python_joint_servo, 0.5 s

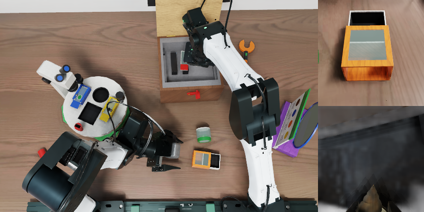R joints 20 137 120 -60 8 29, 497 -99 74, 25 -5 -97, -18 -98 1, 19. L joints -33 99 24 21 53 48, 173 -18 55, -12 -87 -48, -99 14 -1, 78. Camera 19 23 914, 35 2 -94, 0 -100 -2
right.servo_j([0.355, 2.390, 2.088, -1.044, 0.131, 0.505])
right.gripper.move(0.019)
left.servo_j([-0.579, 1.730, 0.421, 0.373, 0.926, 0.831])
left.gripper.move(0.078)

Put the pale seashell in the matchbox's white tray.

right.servo_j([0.380, 2.236, 2.103, -1.188, 0.117, 0.490])
right.gripper.move(0.014)
